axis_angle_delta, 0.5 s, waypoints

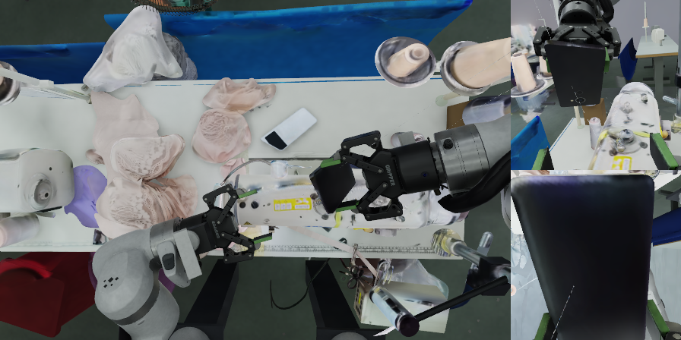R 563 -117 383, -25 87 -42, -93 -34 -15, 79. L 505 -2 337, 31 -95 0, -95 -31 0, 88. Camera 621 -20 909, -6 6 -100, -1 -100 -6

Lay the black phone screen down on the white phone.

right position: -1.1 0.9 2.0; rotation: 0.81 0.54 -0.21 6.8; gripper: 3.8
left position: 0.8 -1.9 0.2; rotation: -0.11 0.14 -0.98 2.1; gripper: 8.7
